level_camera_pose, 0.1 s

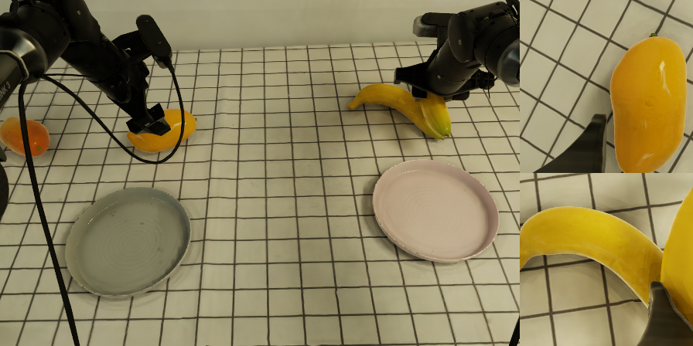R 273 507 564, 7 88 48, 99 0 -15, 34. L -191 468 512, 23 91 34, 46 21 -86, 86. Camera 579, -3 78 62, 100 4 0
R568627391507588548599500485034 L452617378523591534546521414086

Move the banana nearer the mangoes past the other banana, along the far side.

R579627392508586551599500484000
